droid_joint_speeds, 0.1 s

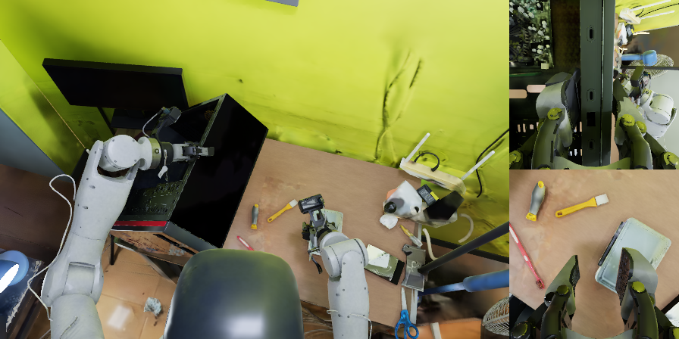R joints -80 -79 84 -108 -75 -14 69, 463 -181 172, 59 26 -77, 40 -91 0, 41. L joints 38 -60 -69 -80 1 17 -71, 564 137 389, 38 -75 -54, -15 -63 76, 28. Camera 70 -29 1368, 42 3 -91, 9 -100 1

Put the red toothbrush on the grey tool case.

[0.00, 0.00, 0.00, 0.00, 0.00, 0.00, 0.00, 0.66, -0.01, -0.01, -0.03, 0.04, 0.00, -0.05, -0.04, 1.00]
